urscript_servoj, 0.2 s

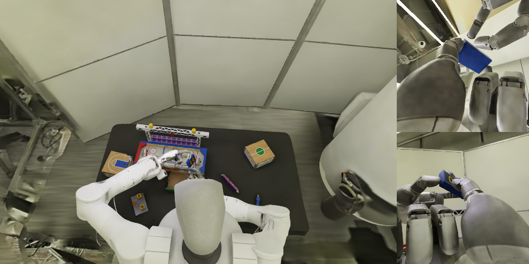R joints 49 -28 -4 95 35 28 31, 393 63 228, 41 28 87, -24 -88 40, 28, tips -49 -72 197, -46 -108 197, -28 -73 99, -8 -77 94, 10 -84 84. L joints 75 -56 -10 91 -35 8 36, 422 77 233, -33 -94 -2, 93 -32 -19, 60, tips -57 59 197, -56 131 196, -28 77 99, -7 79 94, 11 85 83. Camera -85 15 1320, 54 2 -84, 7 -100 2
servoj([0.8533, -0.4900, -0.0616, 1.6563, 0.6195, 0.4852, 0.5373]) # right
rq_move(179) # right
set_thumb([-0.049, -0.072, 0.197]) # right
set_index([-0.046, -0.108, 0.197]) # right
set_middle([-0.028, -0.073, 0.099]) # right
set_ring([-0.008, -0.077, 0.094]) # right
set_little([0.010, -0.084, 0.084]) # right
servoj([1.3164, -0.9814, -0.1806, 1.5795, -0.6068, 0.1466, 0.6368]) # left
rq_move(95) # left
set_thumb([-0.057, 0.059, 0.197]) # left
set_index([-0.056, 0.131, 0.196]) # left
set_middle([-0.028, 0.077, 0.099]) # left
set_ring([-0.007, 0.079, 0.094]) # left
set_little([0.011, 0.085, 0.083]) # left

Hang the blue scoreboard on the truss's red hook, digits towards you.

servoj([0.8332, -0.4829, 0.0235, 1.6810, 0.6215, 0.4140, 0.4913]) # right
rq_move(183) # right
rq_move(210) # left
